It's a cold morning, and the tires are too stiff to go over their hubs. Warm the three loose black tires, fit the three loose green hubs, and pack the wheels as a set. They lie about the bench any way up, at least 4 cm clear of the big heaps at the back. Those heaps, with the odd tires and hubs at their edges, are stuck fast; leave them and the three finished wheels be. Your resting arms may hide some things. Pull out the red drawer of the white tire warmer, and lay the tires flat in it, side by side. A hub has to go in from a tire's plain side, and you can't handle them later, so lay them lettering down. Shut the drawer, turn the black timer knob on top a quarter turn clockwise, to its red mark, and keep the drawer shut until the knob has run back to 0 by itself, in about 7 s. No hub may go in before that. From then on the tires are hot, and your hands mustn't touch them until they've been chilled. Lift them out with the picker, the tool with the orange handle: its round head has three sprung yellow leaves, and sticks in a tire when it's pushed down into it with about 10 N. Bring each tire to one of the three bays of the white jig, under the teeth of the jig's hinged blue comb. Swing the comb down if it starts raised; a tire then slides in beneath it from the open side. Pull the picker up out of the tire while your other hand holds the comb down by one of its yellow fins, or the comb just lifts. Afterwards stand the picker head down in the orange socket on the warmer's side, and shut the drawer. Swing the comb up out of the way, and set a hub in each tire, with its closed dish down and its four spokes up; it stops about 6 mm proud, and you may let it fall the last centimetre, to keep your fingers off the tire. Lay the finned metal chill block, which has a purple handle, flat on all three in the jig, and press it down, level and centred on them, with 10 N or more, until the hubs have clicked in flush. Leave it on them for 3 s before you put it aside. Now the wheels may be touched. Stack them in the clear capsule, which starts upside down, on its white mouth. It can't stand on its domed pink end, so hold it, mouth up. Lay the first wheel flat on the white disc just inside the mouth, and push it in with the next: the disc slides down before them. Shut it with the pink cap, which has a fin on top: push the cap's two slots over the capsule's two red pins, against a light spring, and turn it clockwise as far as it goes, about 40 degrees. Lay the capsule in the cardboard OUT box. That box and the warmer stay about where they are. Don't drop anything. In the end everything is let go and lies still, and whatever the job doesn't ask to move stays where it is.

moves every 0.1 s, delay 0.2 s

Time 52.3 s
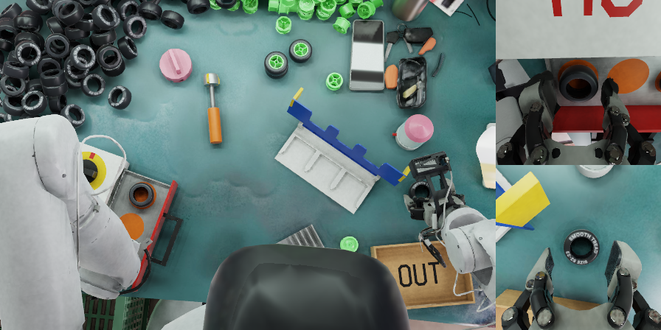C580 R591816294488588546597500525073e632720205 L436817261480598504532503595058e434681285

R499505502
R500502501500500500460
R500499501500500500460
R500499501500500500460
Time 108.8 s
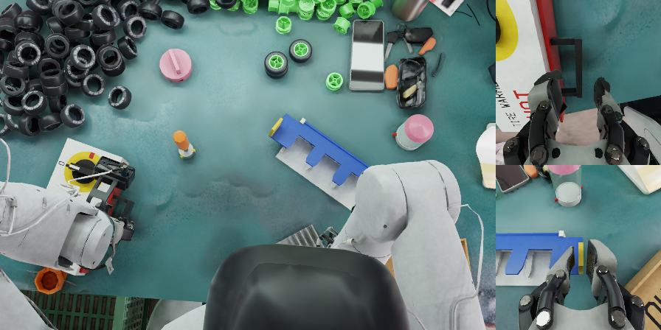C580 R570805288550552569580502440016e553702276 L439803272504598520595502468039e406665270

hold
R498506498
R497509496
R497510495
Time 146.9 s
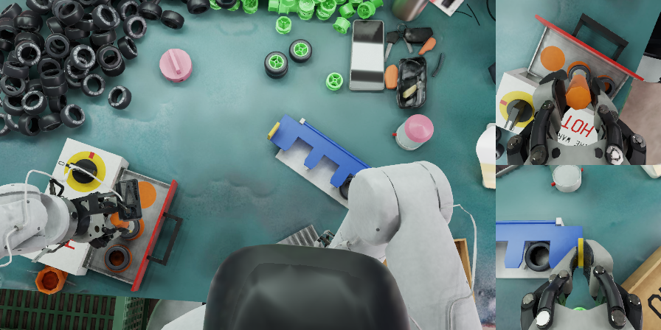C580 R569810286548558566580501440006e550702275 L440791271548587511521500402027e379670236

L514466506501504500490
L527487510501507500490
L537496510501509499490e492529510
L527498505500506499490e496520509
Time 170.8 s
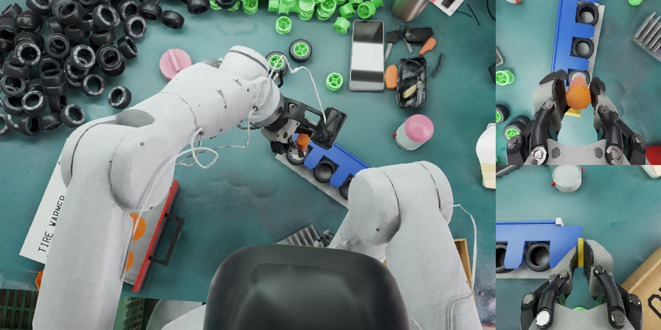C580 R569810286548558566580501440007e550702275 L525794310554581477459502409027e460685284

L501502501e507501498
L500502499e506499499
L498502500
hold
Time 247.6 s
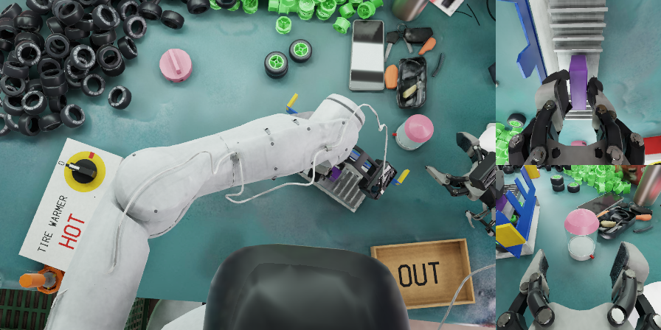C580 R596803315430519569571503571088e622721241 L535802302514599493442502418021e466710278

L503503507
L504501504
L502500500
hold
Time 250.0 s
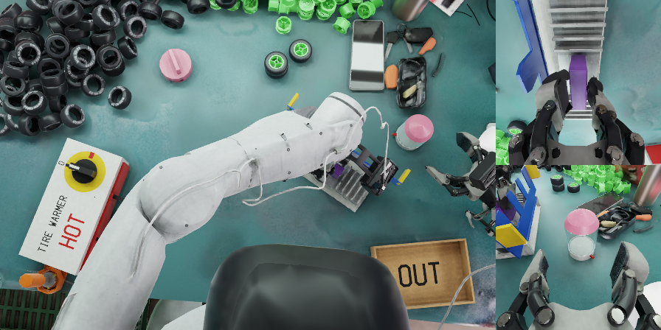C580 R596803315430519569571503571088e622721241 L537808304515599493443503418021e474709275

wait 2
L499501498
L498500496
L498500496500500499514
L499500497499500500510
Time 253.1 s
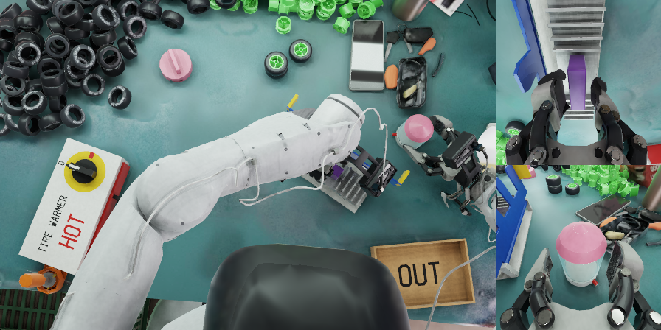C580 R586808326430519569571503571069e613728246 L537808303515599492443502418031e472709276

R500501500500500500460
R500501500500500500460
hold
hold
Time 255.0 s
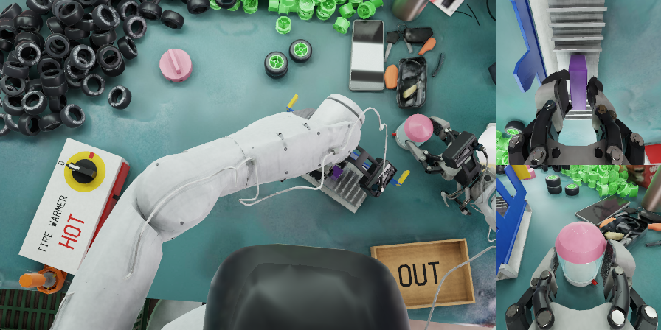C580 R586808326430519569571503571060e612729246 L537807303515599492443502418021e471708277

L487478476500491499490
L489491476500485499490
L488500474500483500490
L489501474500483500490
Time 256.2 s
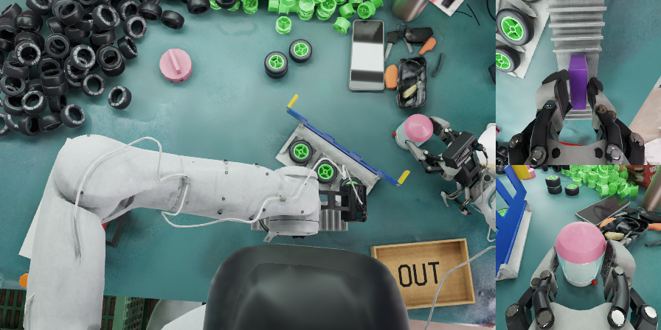C580 R586808326430519569571503571060e612729246 L524802275516599504504504400021e445708282

L489502472500483499490
L488503472500483500490
L488505473499483500490
L490506475499484500490
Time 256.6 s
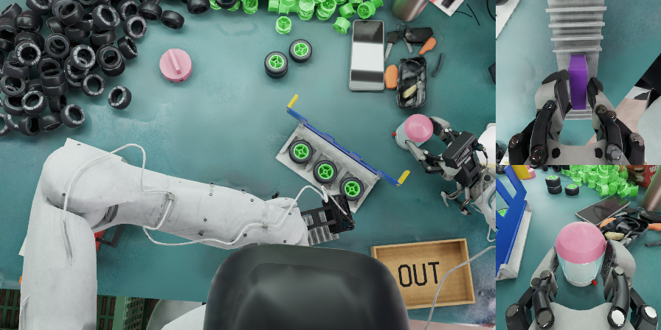C580 R586808326430519569571503571060e612729246 L519804264515599509530504405021e439714279

L494504485499491499490
L498508492499497499490e495515491
L500513498e497515491
L499514495
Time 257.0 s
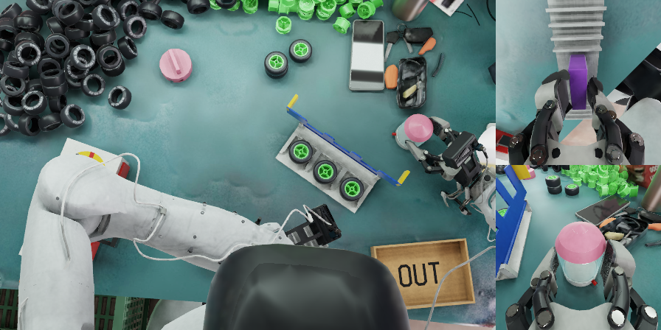C580 R586808326430519569571503571060e612729246 L516806256514599510546503411021e436719277

L500511498
L500509499500499500490
L500508499
L501507498
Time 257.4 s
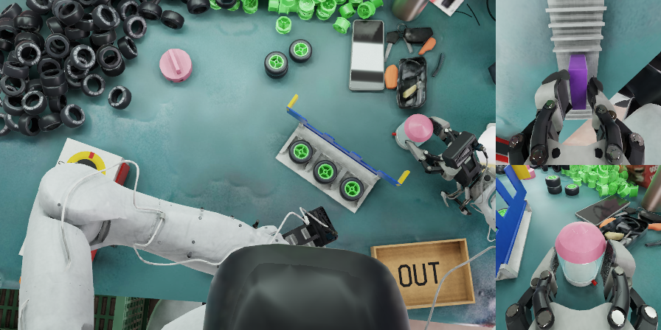C580 R586808326430519569571503571060e612729246 L516811255513599510547502412021e435724274

L501506499e499510493
L501506499e499510493
L501505498
L501502500500499500525
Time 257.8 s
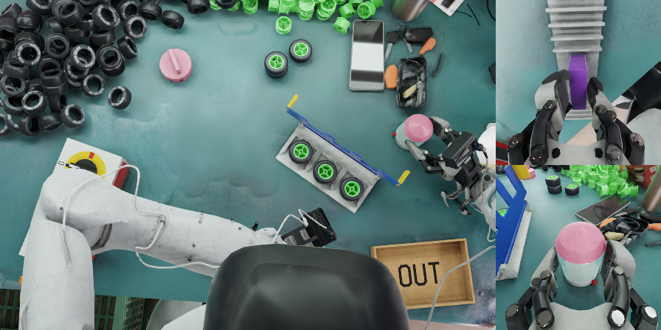C580 R586808326430519569571503571060e612729246 L516813255513599511548503412021e435726273

L501500501501499500525
L501500501501500500521
L501500499500500500505
hold
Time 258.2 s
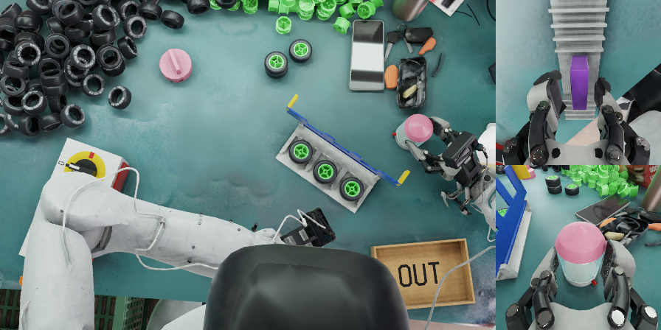C580 R586808326430519569571503571060e613728246 L516815255513599511549503413042e435727272

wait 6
R500486499 L501483503
R500472500 L501465505
R502463502498501503490 L505471522502498498505
R502463505497502505490 L507488535503495497505
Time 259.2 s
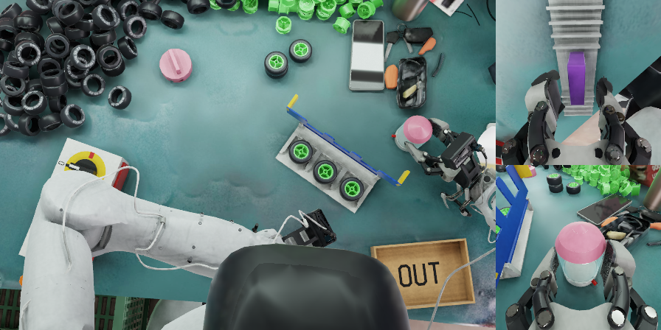C580 R586808325430520568570503571060e614727246 L516813254512599510549502413044e435727272

R502467503497502506490 L505497540503494497500
R502472503495503508490 L505499540503494497505e495504496
R503478502493504510490 L505500540503494497505e497506496
R502481501493504510490 L505503538502493497500
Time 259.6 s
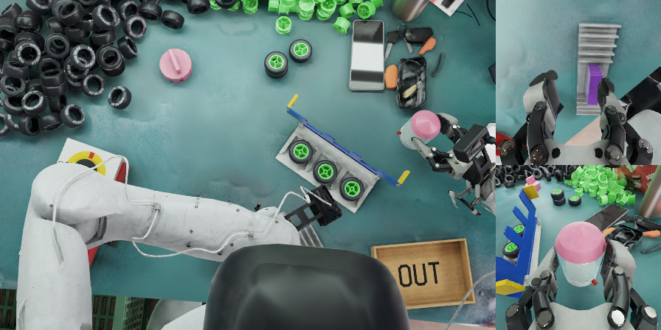C580 R586796325430521568571510570060e623715244 L519805264516598513553502415049e434723274

R502487502496502506490 L503502524502496498500
R502486502496502506490 L503501523502496498500
R503485501494503509490 L506501529502495498500
R503482501493504510490 L507502539503494497500
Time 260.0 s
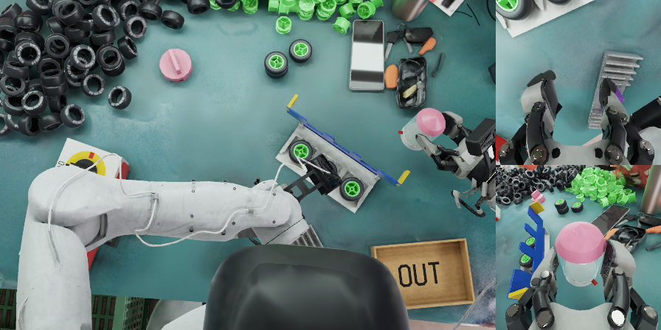C580 R587790324430520569572526565060e626710241 L522806279519597518560503420053e434724273

R502487502496503506490 L505501524502497498500
R502486502496502506490 L503501523501496498508
R502484501493503509490 L506501529501495498508
R503481501493504510490 L506502539503494497506
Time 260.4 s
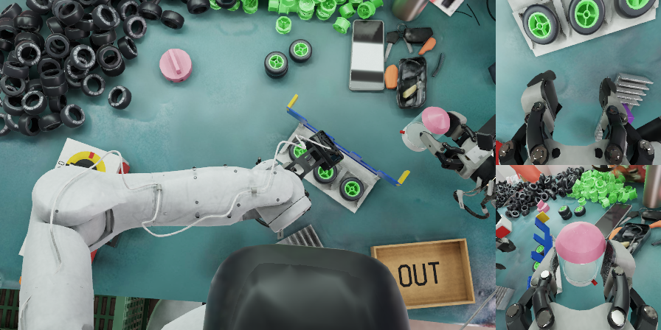C580 R587787323431519570571539559060e628707238 L525807290521595522565503424054e435725273

R502486501497503506490 L504501523502497498500e506506497
R502487501496502506490 L503501523501496499505e507506497
R502486501494503508490 L506502526501496498500
R503484502495503508490 L505501531502495497500
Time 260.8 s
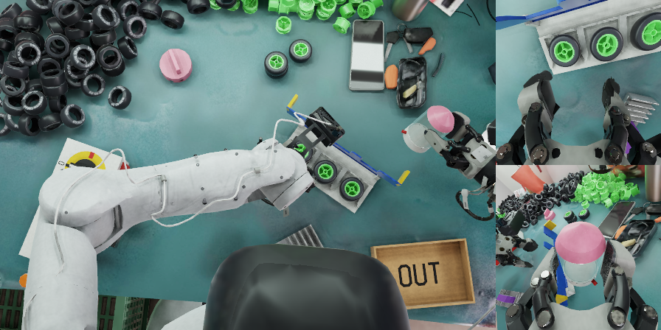C580 R588783323432519570568552552060e630705236 L527807301522594525569503428061e438726273

R502486502496503506490 L503501524502496498500
R502484501494503508490 L502501513
R502482501492504510490 L501500504
R503482501493504509490
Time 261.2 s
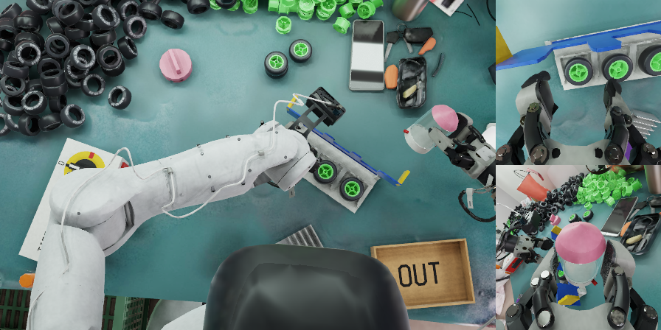C580 R588780322432519571565561545060e632702234 L529808311523593528573502432065e442727273

R502487502497502506490
R502489502498502505490
R502490502497502505490
R501488501496502506490
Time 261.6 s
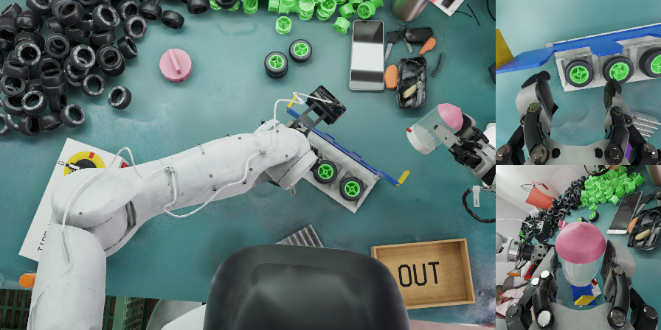C580 R589775321433518572558573536060e633699230 L530808311523593528573502432065e442727273

R501487502496502506490
R502487501497502506490
R502489502498502504490e504501488
R501493502492503510490e503502491
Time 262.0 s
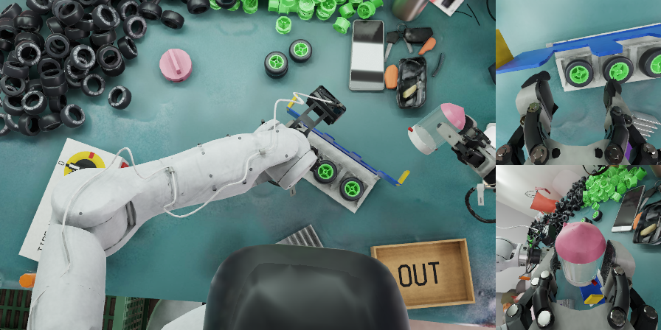C580 R589773321433519572554579530060e634698229 L530808311523593528573502432065e442727273

R501494503486505517490
R501496502477506526490
R500496502470507534490
R500495502465509539490
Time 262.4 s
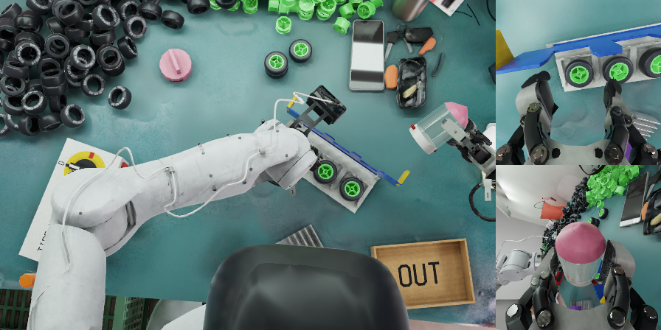C580 R589772321433518572538592512060e635698226 L530808311523593529573502432065e442727273

R500494502462509543490
R499493501462510545490
R500493502463510543490
R501495502466509539490
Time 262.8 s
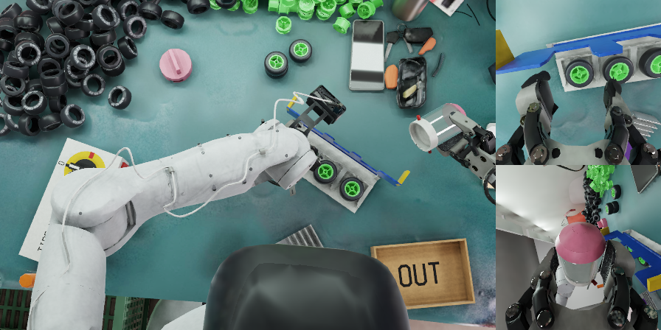C580 R589772320432518571496596472060e635698227 L530808311523593529573502432065e442727273

R501496502468508537490
R501497501475506528490
R501498502482505520490
R501497502491503510490
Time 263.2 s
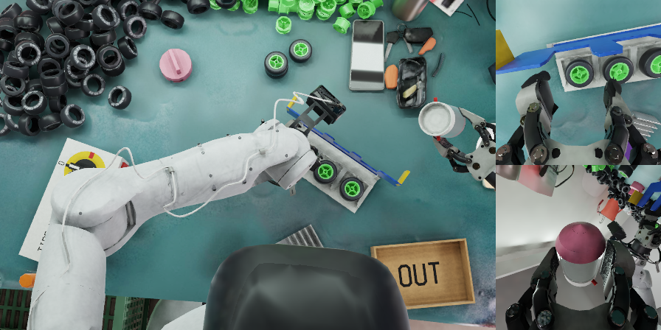C580 R588771320432514572442550435060e635700226 L530808311523593529573502432065e442727273

R500498501498501503490
R501498502
R501498502
R501497502
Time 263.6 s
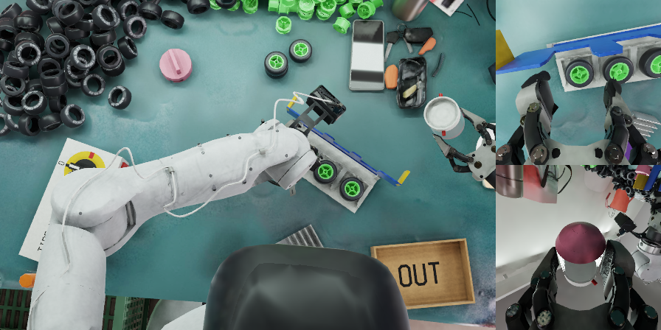C580 R588771320432513572432528432060e635700225 L530808311523593529573502432065e442727273

R500497502
R500497502
R500497502
R500497502
R500497502
R501498502
R501499502
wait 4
L500504500
L500508500
L500512499
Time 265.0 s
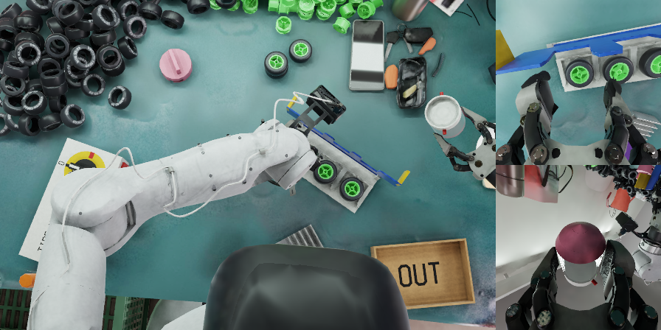C580 R588770320433513573432528432060e635700225 L530808312524593529573502432065e442727273

L501513496
L501513497
L500512497
L500512497
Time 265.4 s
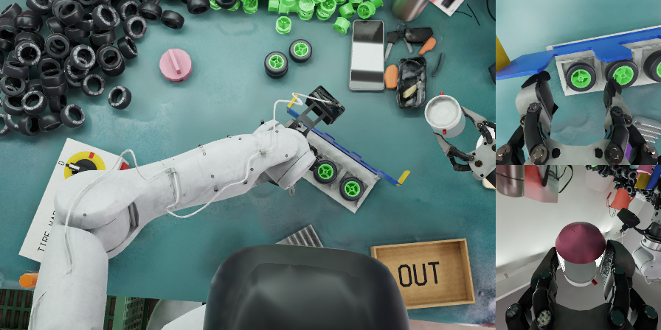C580 R588770320433513573432528432060e635700225 L530810312524593529573503432065e443728272

L501513497
L501512497
L500511497
L500510497
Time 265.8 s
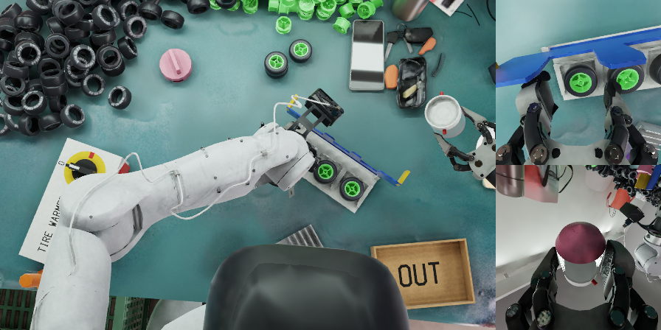C580 R588770320433513573432528432060e635700225 L530814312524593529573503432065e444729271

L501509497
L501509497
L501508497
L500505497499500500460
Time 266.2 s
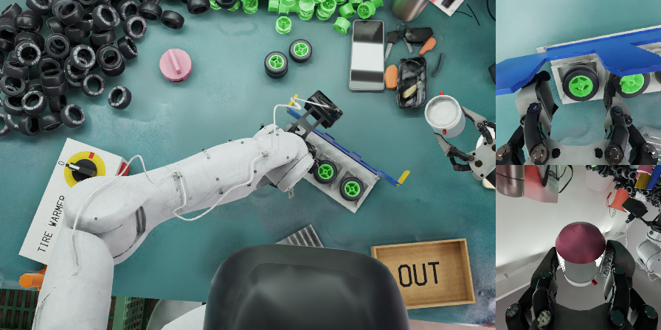C580 R588770320433513573432528432060e635700225 L530818312524593529573503432065e445730270

L501503497499500500460
L500502497499500500460
L501502497499500500460
L501502497499500500460
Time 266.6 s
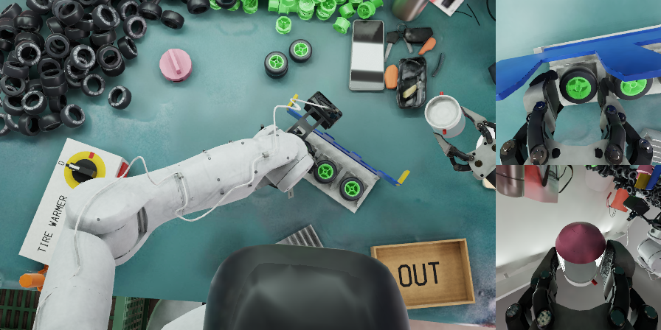C580 R588770320433513573432528432060e635700225 L530819312524593529573502432048e446731270

L501502497500500500460
L501502497
L501502497
L500502497
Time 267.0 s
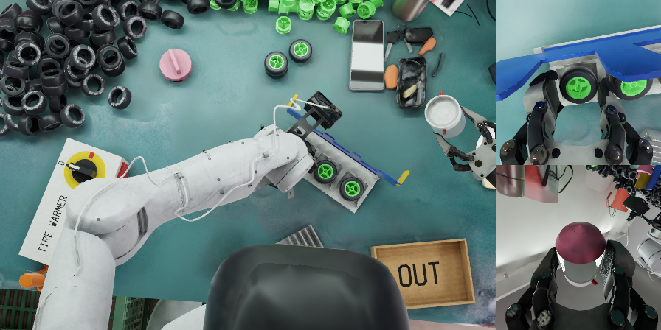C580 R588770320433513573432528432060e635700225 L530819312524593529573503432048e446731270

L500502497
L500501498
L500502498
L500502498
L500501498
L500501498
L500502498
L500502498
L500501498
L500501498
L500502498
L500502498
L500501498
L500501498
L500502498
L500502498
L500501498
L500501498
L500502498
L500502498
L500501498
L500501498
L500488498
L500474497
L504457493500500497490
L508448487500500494490
L512445480500500492490
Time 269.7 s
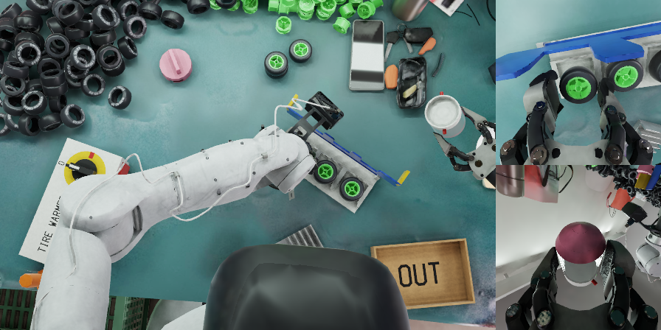C580 R588770320433513573432528432060e635700225 L530815311523593529573503432048e444729271

L513446477500500491490
L517447478500501490490e487500497
L521447483500501490490e494502497
L530451491499500489490
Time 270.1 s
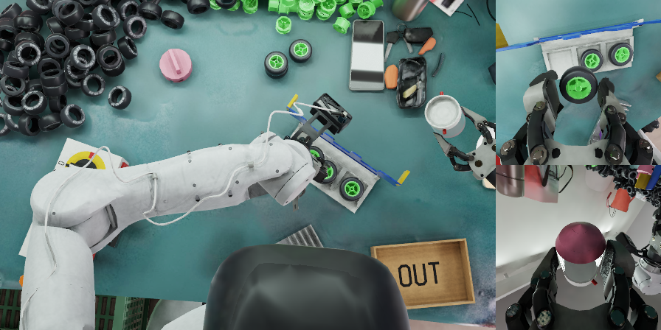C580 R588770320433513573432528432060e635700225 L533794304532590528574495433049e436725273

L536454499499500489490
L542458508500500490490
L543461514500500490490
L544463516500500490490
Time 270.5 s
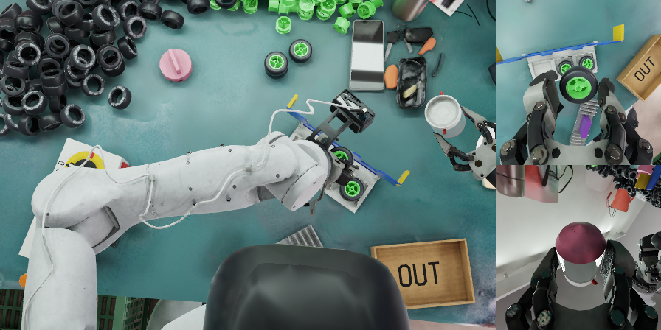C580 R588770320433513573432528432060e635700225 L546773300546584527572483432049e439725273

L544463516500499491490
L545463516500499491490
L545463516500500491490e538493500
L526478510499500494490e523497498
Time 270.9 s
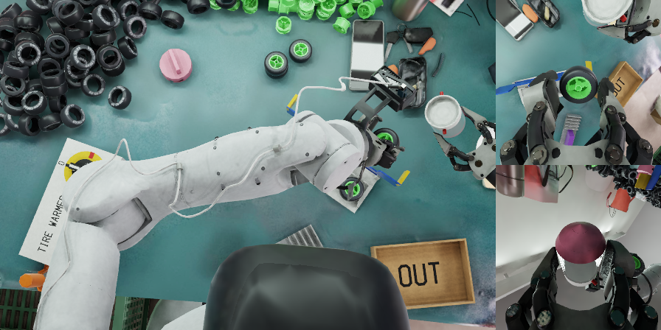C580 R588770320433513573432528432060e635700225 L564758305557578528569474433049e450722275

L509492502
hold
hold
hold
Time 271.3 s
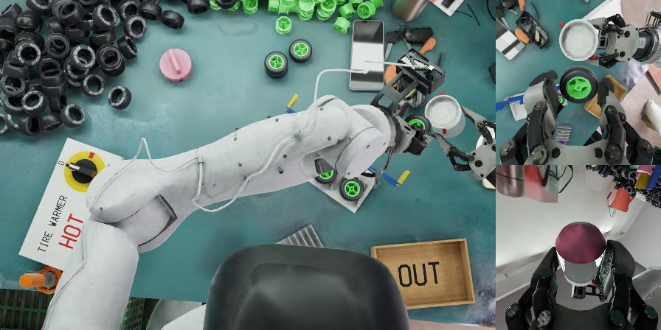C580 R588770320433513573432528432060e635700225 L573750308562574527567469433049e459721275

L507500506
L513500512
L518500517
L518500517501500501490
L516500515
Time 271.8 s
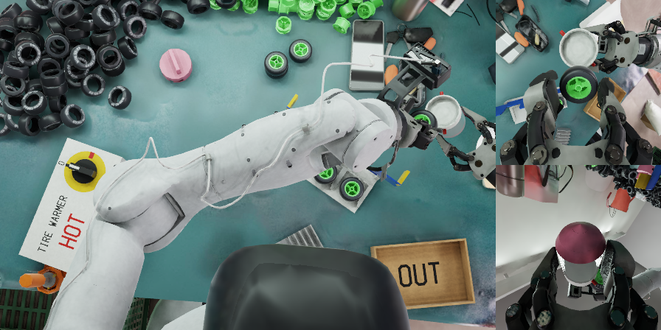C580 R588770320433513573432528432060e635700225 L576750310562574527567468433049e461719275

L514500512
L510500510
L507503505
L505505502
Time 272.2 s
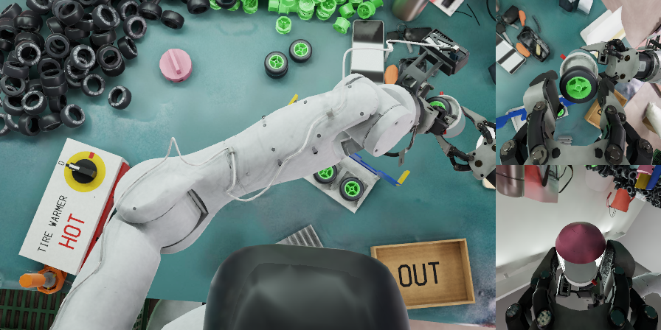C580 R588770320433513573432528432060e635700225 L582751317561574527567470432049e470715274

L505506500
L504507499e502496501
L504508499e501496501
L502507502
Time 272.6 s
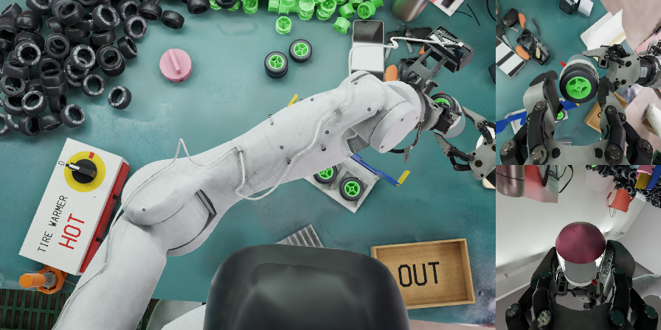C580 R588770320433513573432528432060e635700225 L585752318562574527567469433049e473714274

L502506500
L502502499
hold
hold
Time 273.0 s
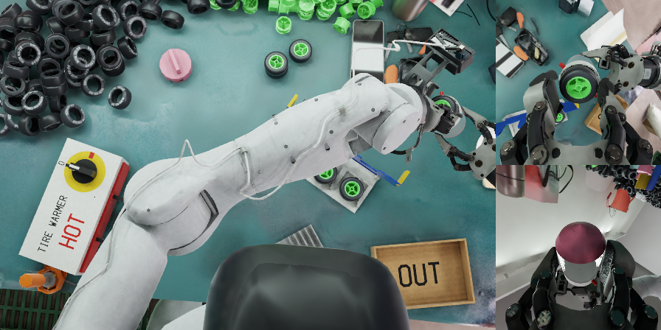C580 R588770321433513573432528432060e635700225 L586755318561574528567469433049e473713274

hold
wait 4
L500500499500500500518
L500500500500500500518
L500500500500500500516
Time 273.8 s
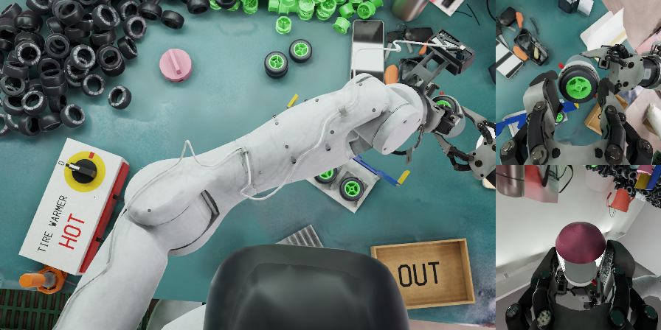C580 R588770321433513573432528432060e635700225 L586755318561574527567470432049e473713274

hold
hold
hold
hold
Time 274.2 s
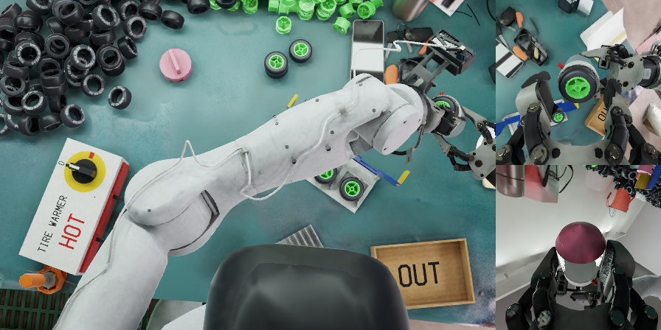C580 R588770321433513573432528432060e635700225 L586755318561574527567470432065e474713274

L490485499
L481469498
L475482495501501502500
L474505488502503504500
L473521484501504506500
L473523483500503506500
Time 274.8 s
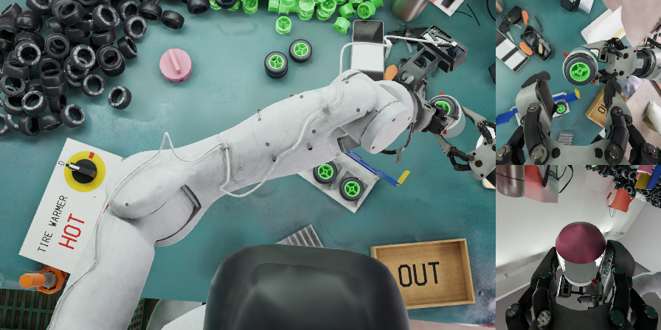C580 R588770321433513573432528432060e635700225 L579749316560575527567471431065e466713277

L474523484501503506500
L474524483501503506500
L474524483500503506500
L474524483500503506500
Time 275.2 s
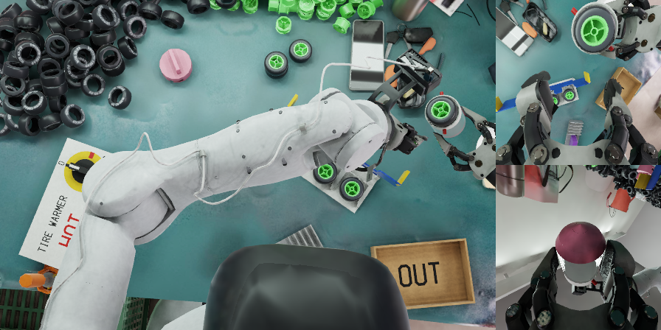C580 R588770321433513573432528432060e635700225 L568757309555579525566478428065e457717277

L474524483501503506500
L474526484501504507500
L475527485501504507500
L476528486501504506500
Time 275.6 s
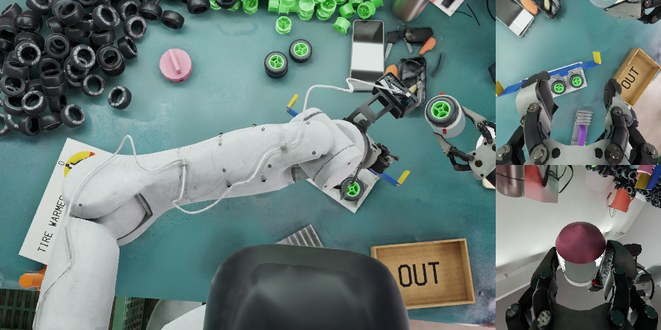C580 R588770321433513573432528432060e635700225 L558767303549584524564484425065e449720277

L479531489500504506500
L482534493500503507500
L484535496501503507500e497512492
L487537499501503507500e501513492
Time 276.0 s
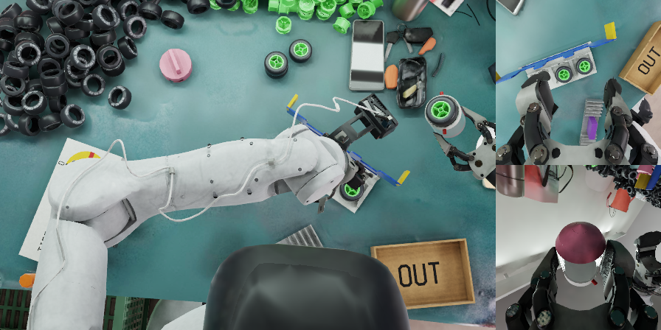C580 R588770321433513573432528432060e635700225 L549778298543587522560490421065e444722276

L490539501500503506500
L493535503500503505500
L495523502500501504500
L496519502500501503500
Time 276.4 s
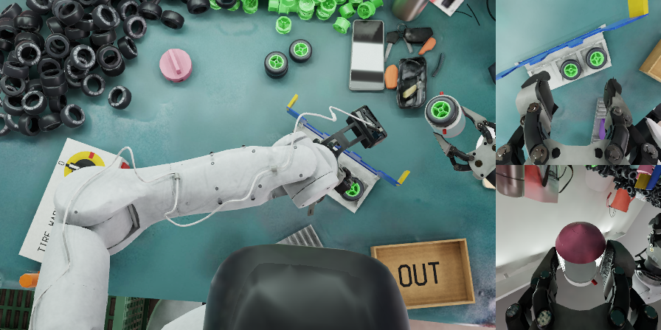C580 R588770321433513573432528432060e635700225 L544792298537590522557497418065e444726273

L498518503500502503500
L496519503500501503500
L498514502501501502500
L498512501500501502500
